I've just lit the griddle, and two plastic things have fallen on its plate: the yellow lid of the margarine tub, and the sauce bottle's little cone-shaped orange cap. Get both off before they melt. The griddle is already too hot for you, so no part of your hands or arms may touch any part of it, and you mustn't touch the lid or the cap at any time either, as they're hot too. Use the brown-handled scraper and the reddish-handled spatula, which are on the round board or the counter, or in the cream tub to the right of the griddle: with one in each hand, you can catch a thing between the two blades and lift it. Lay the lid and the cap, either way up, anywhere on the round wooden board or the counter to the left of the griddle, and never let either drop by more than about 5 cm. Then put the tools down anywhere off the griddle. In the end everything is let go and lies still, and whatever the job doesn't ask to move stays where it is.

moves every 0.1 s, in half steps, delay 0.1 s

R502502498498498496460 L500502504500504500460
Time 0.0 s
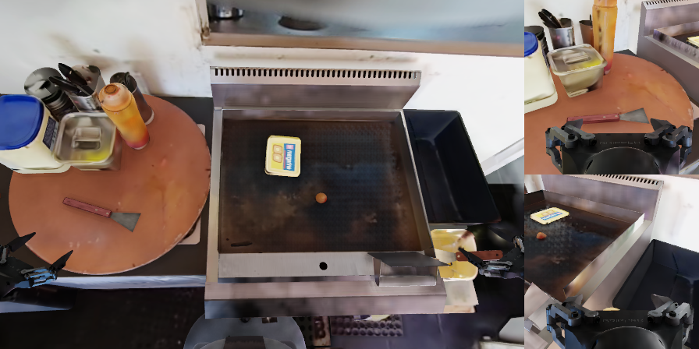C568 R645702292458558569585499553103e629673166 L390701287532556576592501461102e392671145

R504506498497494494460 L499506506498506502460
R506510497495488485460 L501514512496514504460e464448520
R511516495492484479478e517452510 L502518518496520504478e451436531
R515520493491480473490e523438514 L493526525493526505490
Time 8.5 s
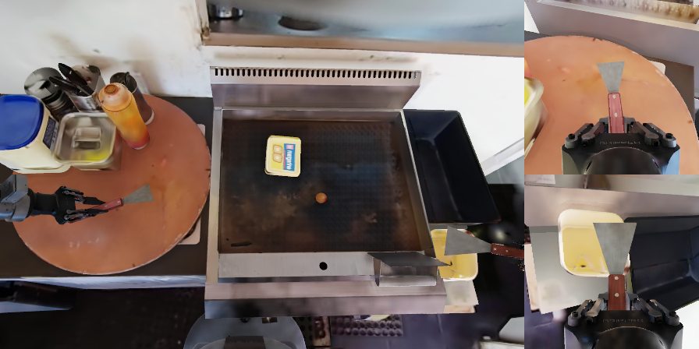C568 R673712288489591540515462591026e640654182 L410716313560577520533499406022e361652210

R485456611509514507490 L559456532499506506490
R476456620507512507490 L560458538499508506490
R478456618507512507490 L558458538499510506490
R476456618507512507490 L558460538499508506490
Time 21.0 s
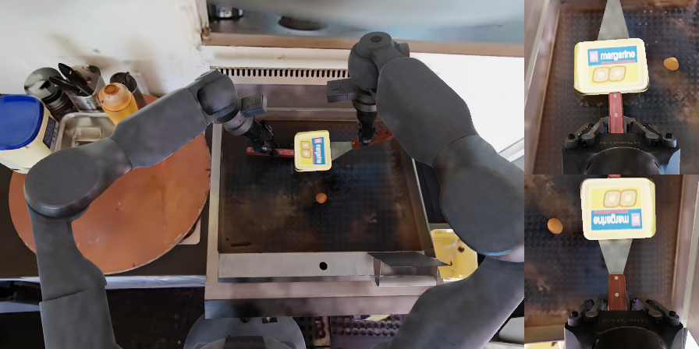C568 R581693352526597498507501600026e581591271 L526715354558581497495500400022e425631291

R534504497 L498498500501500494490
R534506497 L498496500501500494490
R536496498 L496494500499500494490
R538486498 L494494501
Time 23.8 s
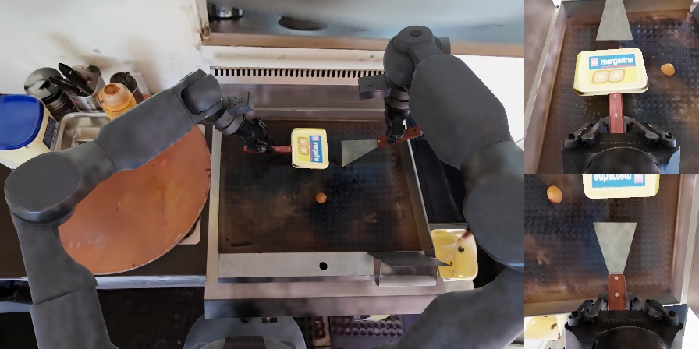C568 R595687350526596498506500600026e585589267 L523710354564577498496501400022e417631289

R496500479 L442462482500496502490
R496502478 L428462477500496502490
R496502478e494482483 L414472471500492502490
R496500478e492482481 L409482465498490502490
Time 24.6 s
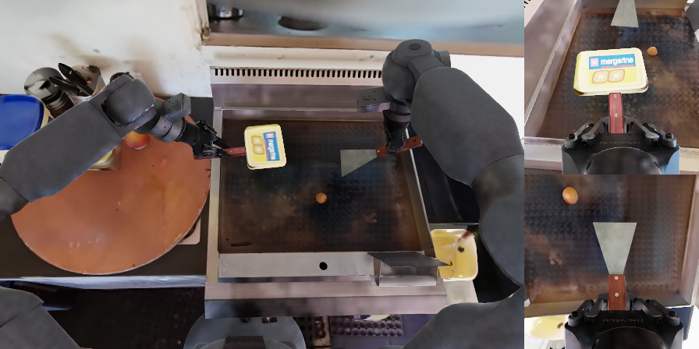C568 R594687343527596499505500600026e585584261 L488699345564577507511500401022e388626268

R494500475498498502490 L394506455500484502490e429504408
R494500477 L392506455500484500490e437508405
R494502477 L392508459500482500490
R494502475 L392510459498482502490
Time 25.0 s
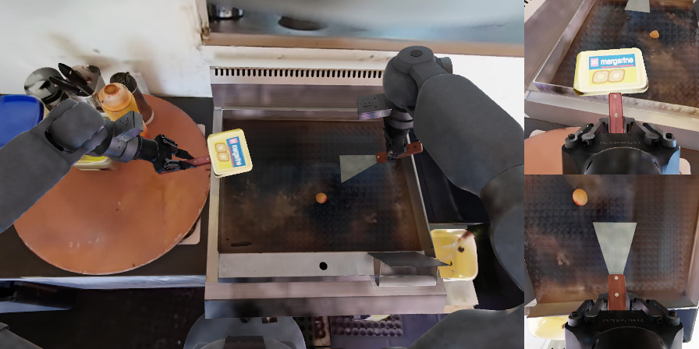C568 R593687338526596499503500600026e587582257 L461700336562577518526501403022e372629246

R494502475 L402520460498486502490
R494500475 L405532464498488500490
R494500475 L411554471496492500490
R494502475500498500490 L418566480498496502490
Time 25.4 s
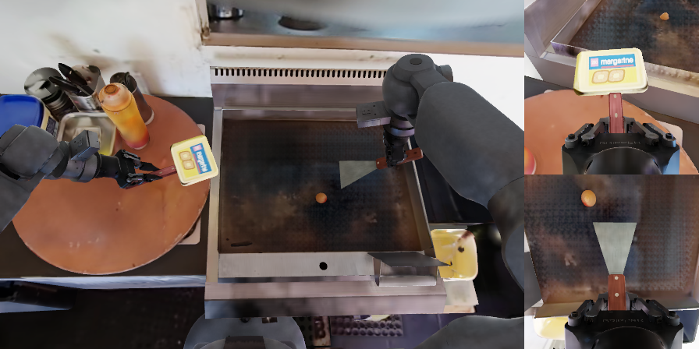C568 R592686333527596499503500600026e587580253 L441706330559577523535501406022e365637231

R494502475 L431580487496498504490
R494500475e494488481 L443592490493498505490
R494500477e494488481 L459584492493498513490
R494500475 L470572495492498517490
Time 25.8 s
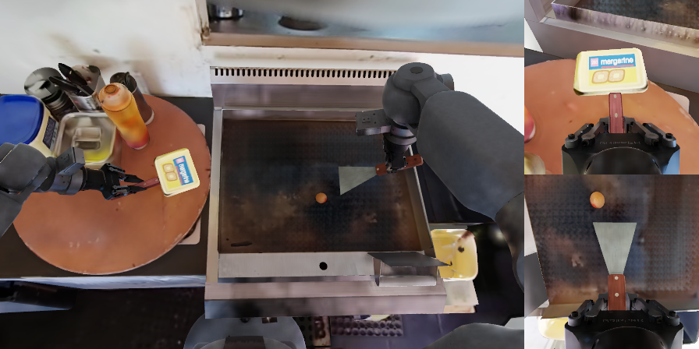C568 R591686329527596499502500600026e588578250 L429722328555581521536500407022e364639229

R494502475 L486544497489500525490
R494502475 L486528497485500531490
R494502475500498500490 L486502495487502531490
R494500475 L477490488487502531490
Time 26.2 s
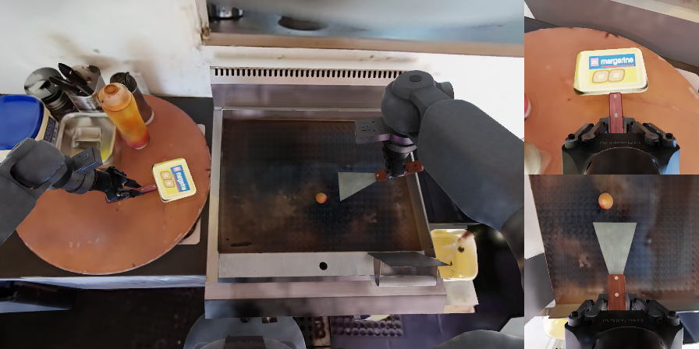C568 R590686325527596500501500600026e588576246 L425727327538592514536499407022e366635235

R494502477 L466488480490502523490e515456514
R496506481 L460490478492502515490e508462499
R497512486 L447498472495500510490
R497514488 L443500472497500506490
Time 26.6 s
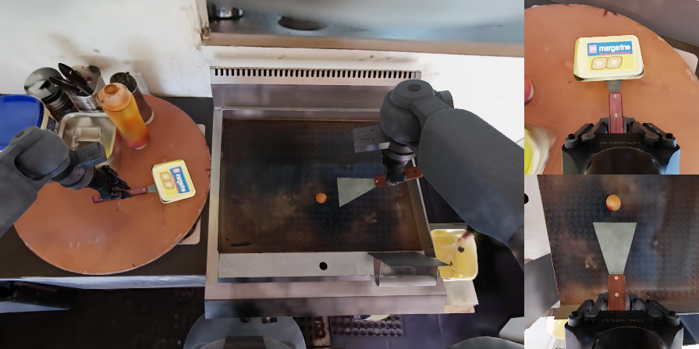C568 R589687321527596500501500600026e588575244 L417725324526596509535499406022e367629235

R497520492 L443500470
R499522494 L447496472
R499522494 L454492479498500498490e490506465
R498520496 L462492482500498496490e493504469
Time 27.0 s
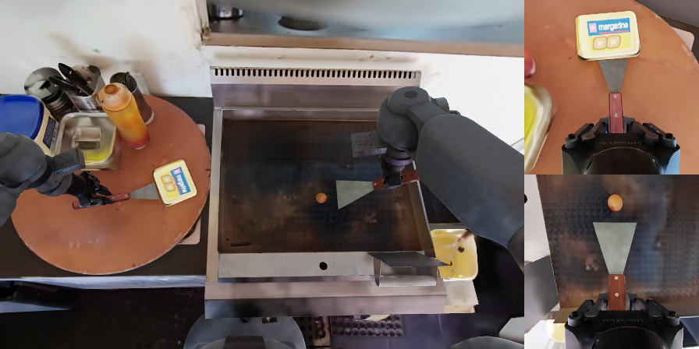C568 R589690321527596500501499600026e589576244 L406724319526596509535499406022e365632228

R498516496 L473492487
R498512496 L483494488498500498490
R498508496 L493496493
R498506496 L494502495
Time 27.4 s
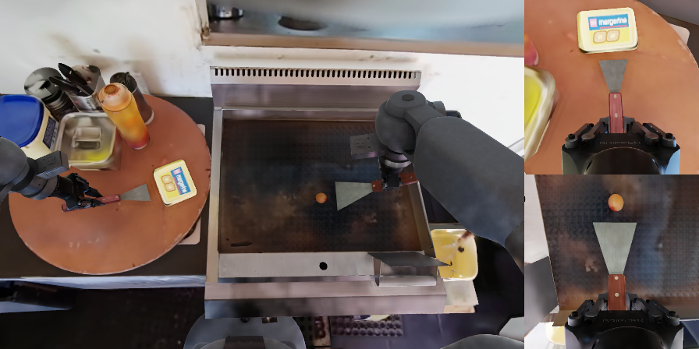C568 R589692321527596500501499600026e589576245 L403722317528596509536499407022e364632225

R498506496 L498504496
R498506498 L498504496
L498504496
L498504496
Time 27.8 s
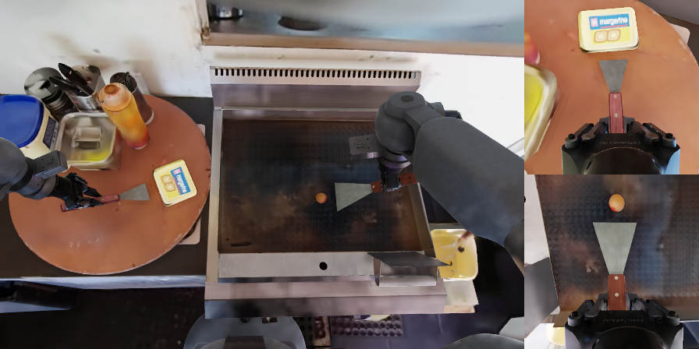C568 R589692320527596500501500600026e589576245 L402722317528596510536499407022e364632225

L498504496
L500502496
hold
hold
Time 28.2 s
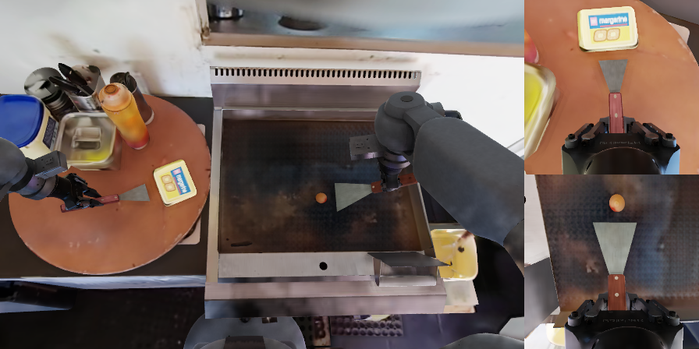C568 R589693320527596500501500600026e589576245 L402722317528596509536498407022e364632225

hold
L508492499502502496490
L514482499503504494490
L534468503503508490490
L552454507505512486490
L571440511507516487490
